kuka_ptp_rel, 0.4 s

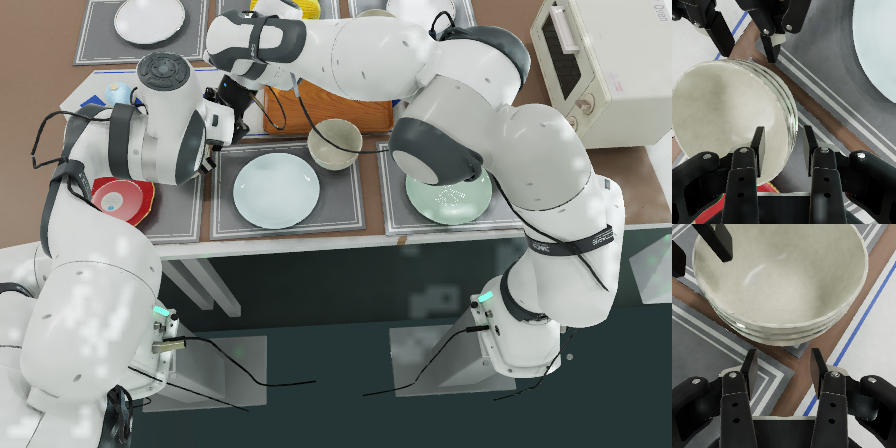R joints 67 37 -21 -92 65 124 -111, 365 233 39, -36 55 -75, 83 55 0, 46. L joints 5 -62 -54 -165 -37 121 42, 282 256 92, 20 17 -97, -74 -63 -26, 33. Camera -257 -12 931, 41 -2 -91, -5 -100 0

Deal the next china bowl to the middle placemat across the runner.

R: PTP_REL {A1 -0.12, A2 0.06, A3 0.17, A4 0.09, A5 -0.11, A6 0.06, A7 0.01}
R: GRIP(46.3)
L: PTP_REL {A1 -0.20, A2 0.20, A3 0.14, A4 -0.02, A5 0.23, A6 0.15, A7 -0.21}
L: GRIP(33.0)
